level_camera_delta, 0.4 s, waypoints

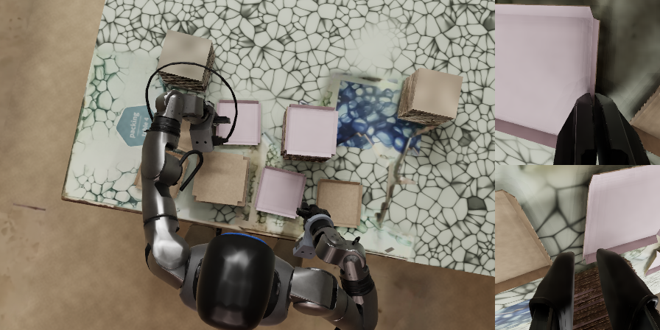R 148 1156 11, -17 86 49, -93 -30 21, 16. L -72 1187 221, 30 95 -1, -95 30 2, 2. Camera 1201, 0 100 9, 100 0 0

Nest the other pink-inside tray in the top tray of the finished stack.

R500500500500500500499 L507460497499499482498
